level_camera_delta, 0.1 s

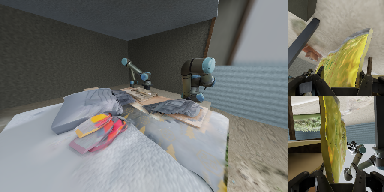R -72 419 1285, 55 1 -83, 83 -8 55, 58. L 344 451 894, -71 54 45, -32 33 -89, 70. Camera 358, 0 35 94, 100 -1 0

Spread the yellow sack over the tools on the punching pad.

R500500500500500500459 L500499499499500501458
